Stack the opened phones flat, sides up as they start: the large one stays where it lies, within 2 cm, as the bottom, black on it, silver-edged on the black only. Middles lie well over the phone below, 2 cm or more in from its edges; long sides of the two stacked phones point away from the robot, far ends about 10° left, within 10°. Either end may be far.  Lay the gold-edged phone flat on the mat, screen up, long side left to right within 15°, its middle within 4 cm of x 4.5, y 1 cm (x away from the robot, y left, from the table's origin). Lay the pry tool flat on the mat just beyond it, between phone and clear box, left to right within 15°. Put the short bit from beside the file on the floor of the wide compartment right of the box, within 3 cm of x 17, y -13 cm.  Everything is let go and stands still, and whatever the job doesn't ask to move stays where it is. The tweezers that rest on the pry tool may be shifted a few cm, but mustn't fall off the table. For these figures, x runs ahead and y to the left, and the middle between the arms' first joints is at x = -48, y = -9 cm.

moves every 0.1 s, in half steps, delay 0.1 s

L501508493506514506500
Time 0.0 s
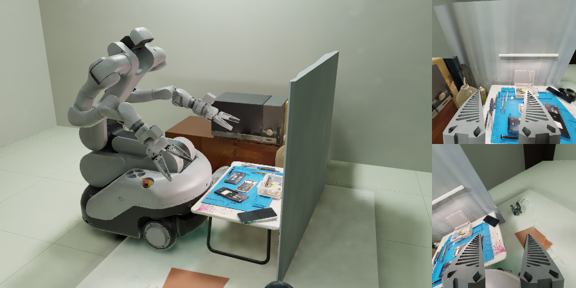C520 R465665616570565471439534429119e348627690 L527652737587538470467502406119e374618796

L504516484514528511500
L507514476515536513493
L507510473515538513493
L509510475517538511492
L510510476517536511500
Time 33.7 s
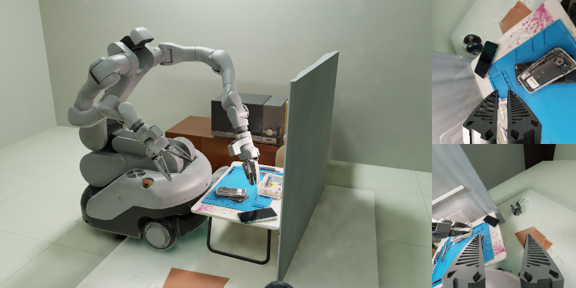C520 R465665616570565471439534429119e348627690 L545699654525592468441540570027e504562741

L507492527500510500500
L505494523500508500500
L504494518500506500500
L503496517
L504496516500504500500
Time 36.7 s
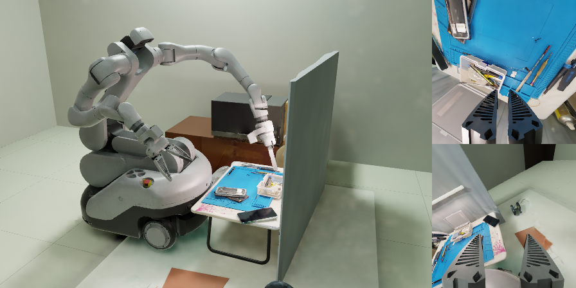C520 R465665616570565471439534429119e348627690 L576701704528592473512525596030e507563765

L511534674533514502500e497510528
L506526651528510503500e497510523
L499518619521508504500e497508517
L497510571511504503500e499504510
L497504528e500502506
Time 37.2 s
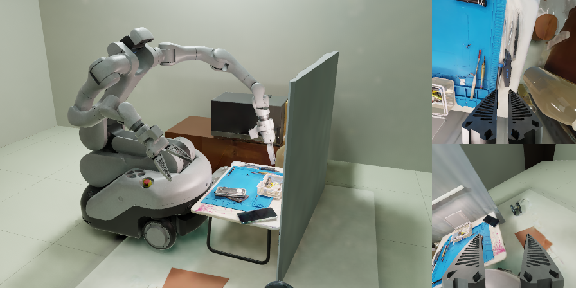C520 R465665616570565471439534429119e348627690 L578707739525596492523502597030e507564771

L500500506
hold
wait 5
R503506500e504502499
R514520500503502500500e516510496
R530540502508502500500e533524490
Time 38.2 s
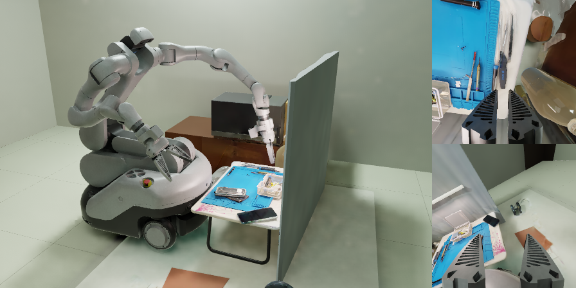C520 R466666616570566472439535429119e350628689 L578708742525597494523500597030e507564772

R548556500511502500500e552536482
R568570512514500503500e568544478
R588580520514498506500e582546472
R610582538516492504500e595544471
R624582549514488506500e605540470
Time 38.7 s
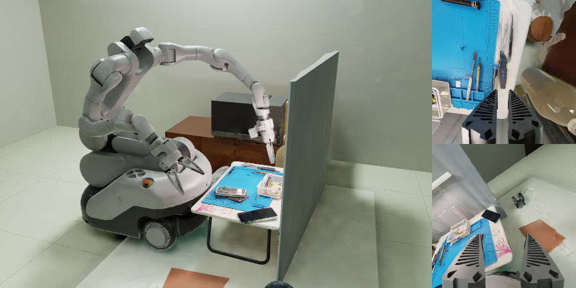C520 R480684620568571480438540433119e364636685 L578708742525597494523500597030e507564772

R631578556510486510500e613534467
R638568566504482513500e620526463
R638556566500478514500e625516461
R632544563494476517500e626506460
R624530555487474518500e623496460
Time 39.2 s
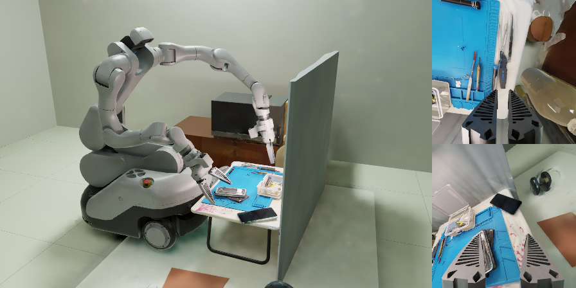C520 R511703638561579494444538427119e391642678 L578708742525597494523500597030e507564772

R611518539480474517500e619486461
R597508519477476517500e609480465
R583500505476480515500e599474467
R571492489473482515500e588472470
R555488479473486513500e574470475
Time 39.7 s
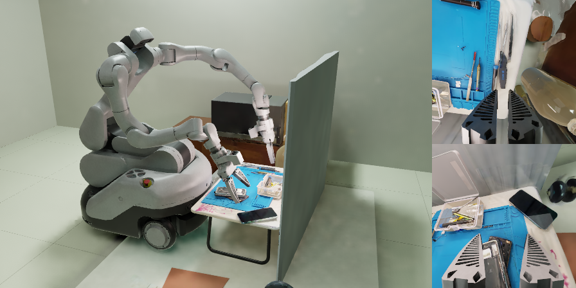C520 R534709647549587492456516412119e417638670 L578708742525597494523500597030e507564772

R544484473476490510500e558474479
R531486475482492507500e544478485
R521488482489496503500e527486490
R510494490e513494496
R504498493
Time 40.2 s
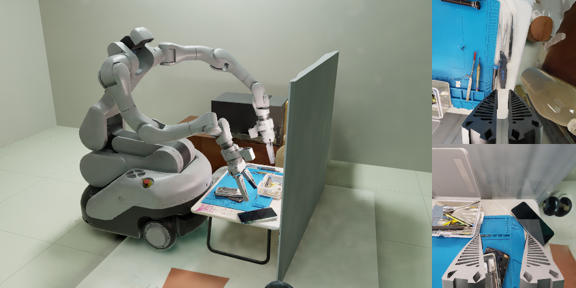C520 R542707643544588483462501407119e428634666 L578708742525597494523500597030e507564772

R503498494
R503498494
R501498496
R501498496
R503498497
hold
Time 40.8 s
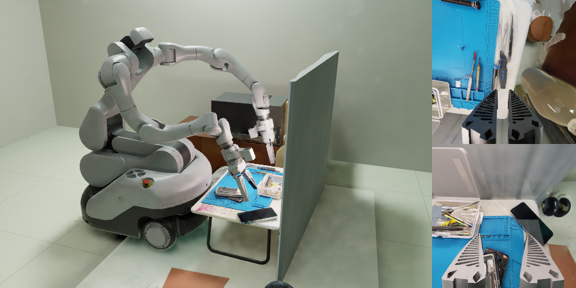C520 R542707643544588482462500408119e428634666 L578708742525597494523500597030e507564772

hold
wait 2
R497500494499500499484 L493494490496498501507
R494498489499500496484 L486488483493496501507
R490502487499500496494 L482484479491496503500
R487506487 L487482479490496501500
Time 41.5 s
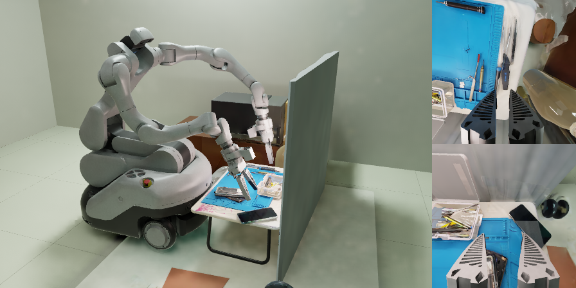C520 R542706641546587481462500407101e427634665 L576707740524597491522503598036e506563774

R487504487499500496500 L487480479490496501500
R487502487 L487480479490494501500
R486506486499500496500 L487480479489494500500
R489504489 L489484480490496501500
R487506487499500496484 L489486480490496501506
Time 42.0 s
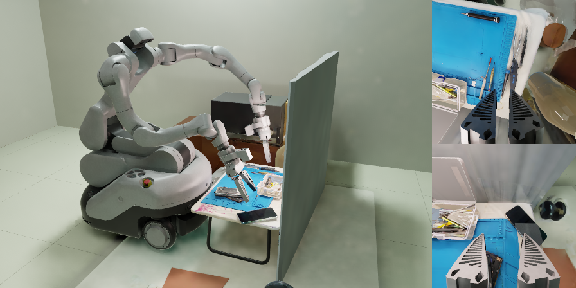C520 R541706638549585480462500407102e423637663 L572703736522596485519511598036e505561780

R489504489497500494484 L487488473490496501506
R486506486497500494493 L486488472490494501500
R486504486 L489488472490494501500
R486504483497500497500 L489490474490496501500
R487504484499500496500 L487490473490496501500
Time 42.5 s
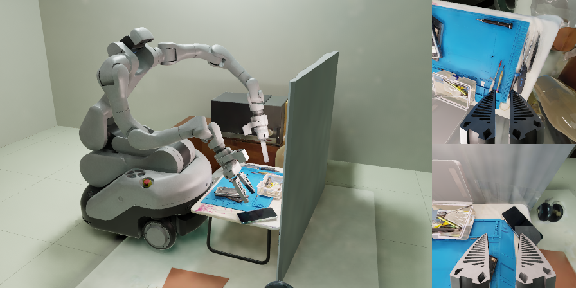C520 R539705635552582479462500407085e417640660 L568701730521595478516519597041e504560784

R486504486497500494500 L486488472490496501500
R489504489 L490490479493496501500
R489506489499500496484 L493492479490494501505
R487504484499500496484 L492494474487494501505
R485504482497500494493 L487496470486494503500
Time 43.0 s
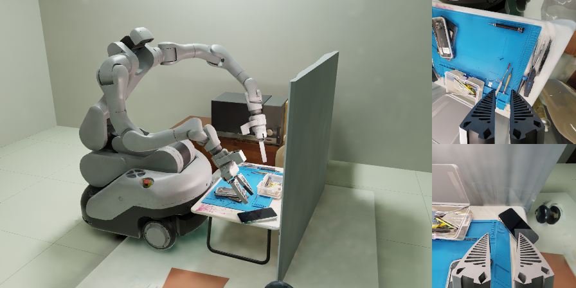C520 R538705631556580477463500407077e412642657 L565699725520594472513526596042e503560787

R485502482497500494500 L485496470486494506500
R485504482497500494500 L485496470484494504500
R485504484497500494500 L486498477489494503500
R486506486499500496485 L486500477489494503505
R486506486499500496485 L489498472489494503505
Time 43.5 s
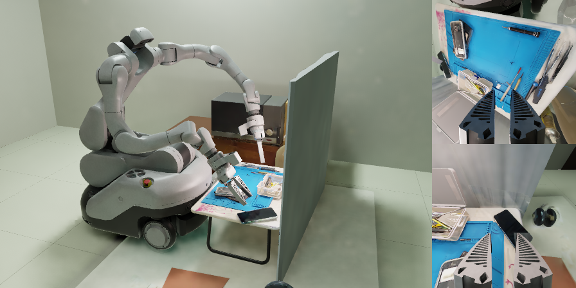C520 R535705626561575475463500407065e404644653 L561698718519590461508538592045e501561790

R486504483497502494493 L486500472489494503500
R486502483497502494500 L487500470489494503500
R486504489499500496500 L486500472487494504500
R486504486499500496500 L486498472487494504500
R486504486499500496500 L487500476489496503500
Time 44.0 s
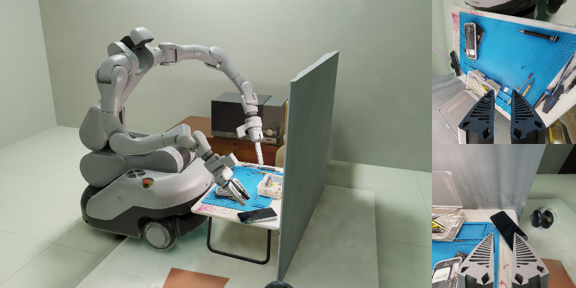C520 R533704623565572474462500407052e398645651 L558698711519586453503547588048e501563792

R490504490 L489500474490496501506
R493504496 L487500473489494503506
R496502499 L487500470489494503500
R496502499 L487500473489494503500
R496502499 L486500472487494504500
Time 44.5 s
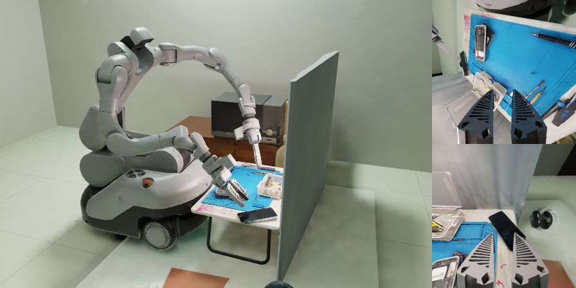C520 R532705621566571473463500407052e395645650 L554698705519582446499555583053e500565793

L486500472487494504500
L490502476490496501500
L490502476489496503505
L490502473487494504505
L489502472487492504500
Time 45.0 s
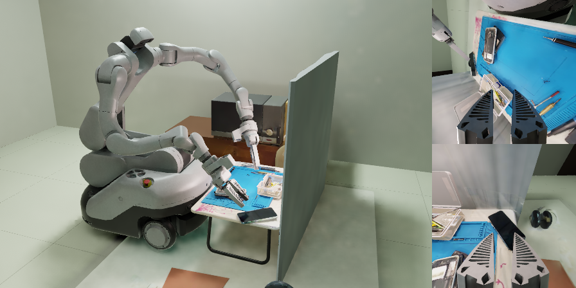C520 R532705621566571473462500407052e395645650 L551697698519577438495563577056e500568793

L489502472489494503500
L487502470487494504500
L489502472487494504500
L490504473489494503500
L490506473489496503500
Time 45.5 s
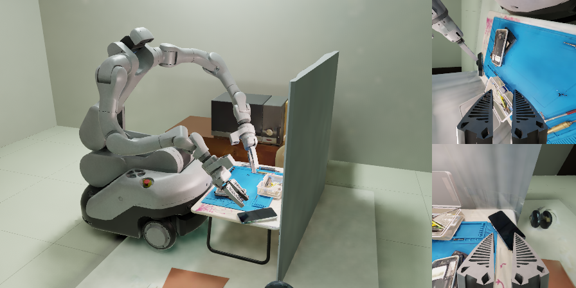C520 R532705621566571473462500407052e395645650 L549697691520570431490571570057e500572793

L489506469489496503500
L490506470489494503500
L490506470489494503500
L492504480493496504500
L494506480494498503500
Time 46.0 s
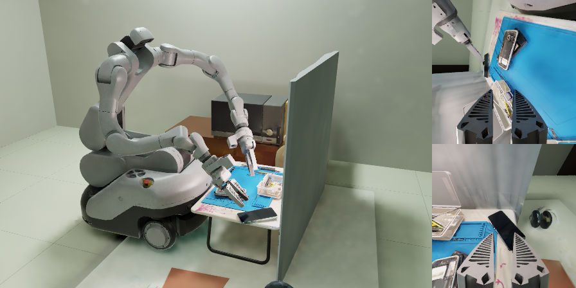C520 R532705621566571473462500407052e395645650 L546698685521564426486577562057e500577791

L497506475494496503500
L493510470494496503500
L497508469494496500500
L496508470493498501500
L497506477
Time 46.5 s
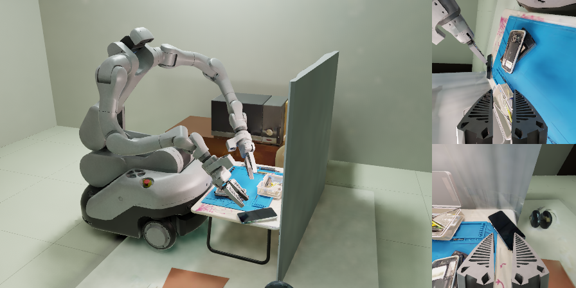C520 R532705621566571473462500407052e395645650 L545699678521560423484580558057e501580788

L496510479496498501500
L496510473494496503500
L502512473494496503500
L503510475494496503500
L500510477494496503500
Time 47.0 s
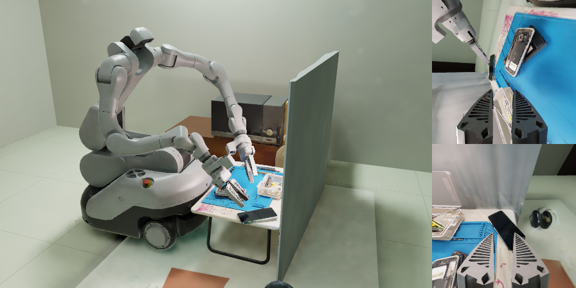C520 R532705621566571473462500407052e395645650 L545701673522557421482582554057e501584784

L497510480494498503500
L500510483
L499508484496498501500
L497506483
L500508486496498501500
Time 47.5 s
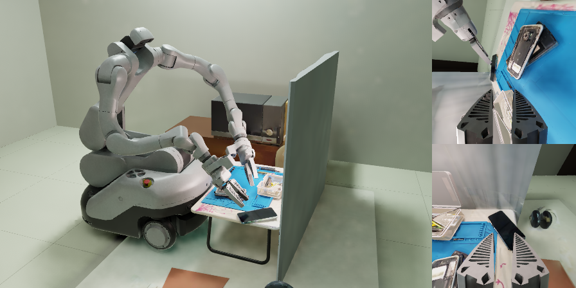C520 R532705621566571473462500407052e395645650 L545702669523554419481584550057e501587781

L503504486
L499506487497498503500
L499504487
L497504489496498501500
L499504490
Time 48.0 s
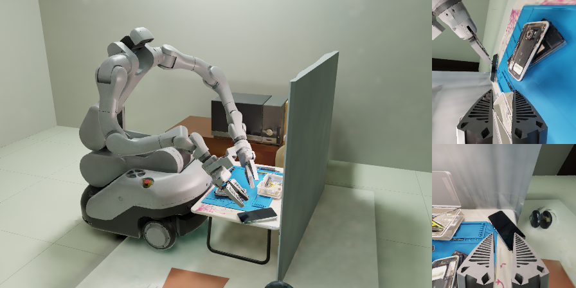C520 R532705621566571473462500407052e395645650 L546704666523552418479585548057e501590778

L499506493
L500504492
L501502490497498503500
L503502492
L499504490
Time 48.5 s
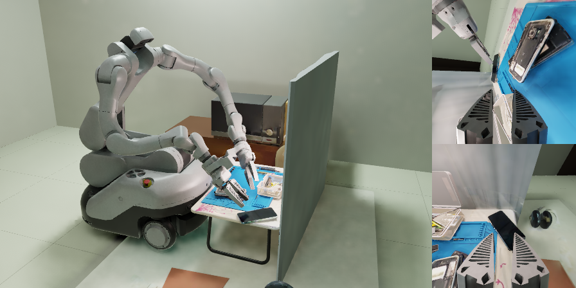C520 R532705621566571473462500407052e395645650 L546705664524550417479586546057e501592776

L499502490497498500500
L499502490
L501504493499498501500
L503504492
L501502493499498501500
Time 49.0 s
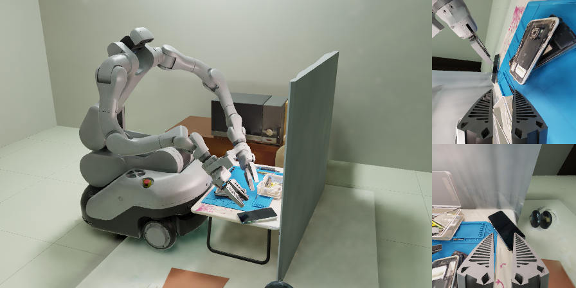C520 R532705621566571473462500407052e395645650 L546705662524549416478587545057e501593775

L499500496
hold
hold
hold
L503508492
L504514487
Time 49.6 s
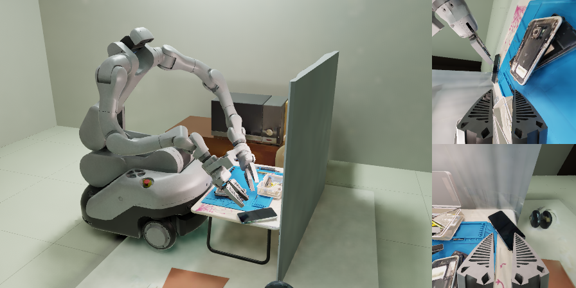C520 R532705621566571473462500407052e395645650 L546706662525549416477587544057e501594774

L501512490
L501510490
L504508490
L501508490
L500506492
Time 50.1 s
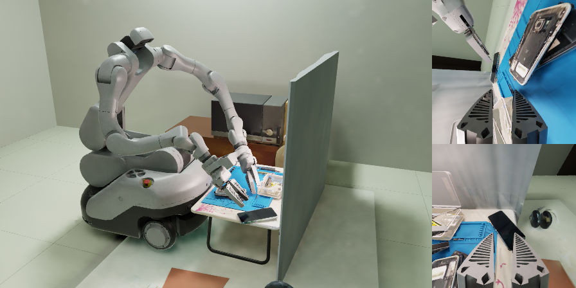C520 R532705621566571473462500407052e395645650 L547708659525549416478587544057e500596770

L500504492
L503504492
L501504493
L500502494
hold
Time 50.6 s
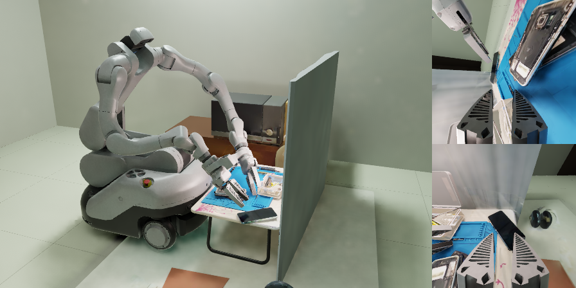C520 R532705621566571473462500407052e395645650 L548709658525549416477587544057e500597768

hold
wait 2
L500502497
L503502494
L503502494
L503500494
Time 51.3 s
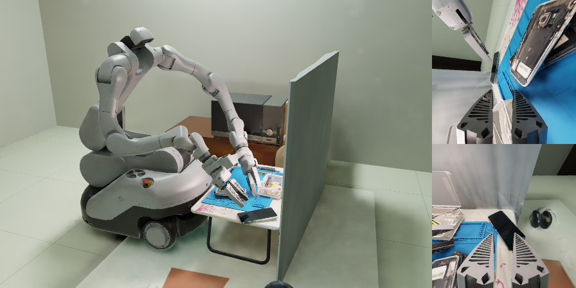C520 R532705621566571473462500407052e395645650 L548709657524549416477587544057e500597767

L501500493
L501500493
L501502493
L500502494
L500502497
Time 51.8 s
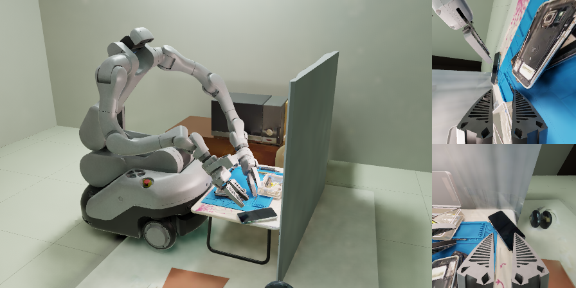C520 R532705621566571473462500407052e395645650 L548709655524549416477587544057e500598766

hold
L503502500
L503502500
L504504501
L503502503
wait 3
